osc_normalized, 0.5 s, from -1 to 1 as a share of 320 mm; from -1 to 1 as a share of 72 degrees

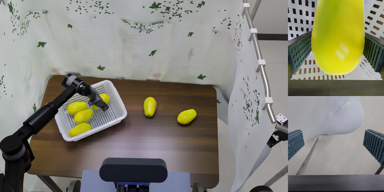R 299 -502 435, 30 -2 -95, 60 -78 20, 84. L 662 225 32, 38 -8 -92, 73 63 25, 66. Camera -182 -27 1434, 53 1 -85, 2 -100 0

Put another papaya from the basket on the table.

[0.000, 0.000, 0.000, 0.000, 0.000, 0.000, -1.00, -0.010, -0.001, 0.089, 0.000, 0.000, 0.000, -0.41]
